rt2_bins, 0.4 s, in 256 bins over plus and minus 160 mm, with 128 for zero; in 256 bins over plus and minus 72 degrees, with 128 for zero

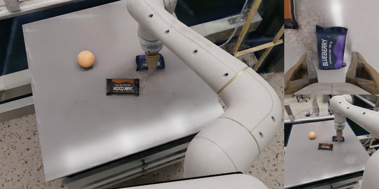R 601 -76 31, 1 0 -100, 100 -3 1, 71. Camera 154 4 740, 40 -4 -91, -12 -99 -1

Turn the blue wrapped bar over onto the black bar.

0 129 129 116 128 128 128 155
